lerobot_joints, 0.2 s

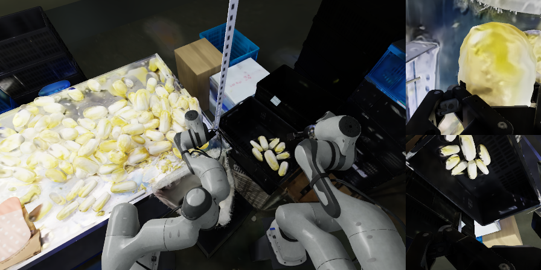R joints -5 -62 -7 -162 -3 125 -6, 344 -426 371, 45 1 -90, 2 100 2, 87. L joints 86 -79 -102 -106 -89 112 -21, 572 30 46, 16 -8 -98, -55 82 -15, 71. Camera -149 42 1242, 53 -3 -84, -9 -100 -3
{"right_j1.pos": -4.7, "right_j2.pos": -62.3, "right_j3.pos": -7.5, "right_j4.pos": -161.7, "right_j5.pos": -2.7, "right_j6.pos": 125.4, "right_j7.pos": -6.3, "right_grip.pos": 100, "left_j1.pos": 86.2, "left_j2.pos": -78.5, "left_j3.pos": -102.0, "left_j4.pos": -106.0, "left_j5.pos": -88.9, "left_j6.pos": 112.0, "left_j7.pos": -20.7, "left_grip.pos": 81}

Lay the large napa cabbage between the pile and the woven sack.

{"right_j1.pos": -4.7, "right_j2.pos": -62.3, "right_j3.pos": -7.5, "right_j4.pos": -161.7, "right_j5.pos": -2.7, "right_j6.pos": 125.4, "right_j7.pos": -6.3, "right_grip.pos": 100, "left_j1.pos": 86.3, "left_j2.pos": -78.8, "left_j3.pos": -102.4, "left_j4.pos": -105.8, "left_j5.pos": -89.4, "left_j6.pos": 112.5, "left_j7.pos": -20.5, "left_grip.pos": 36}
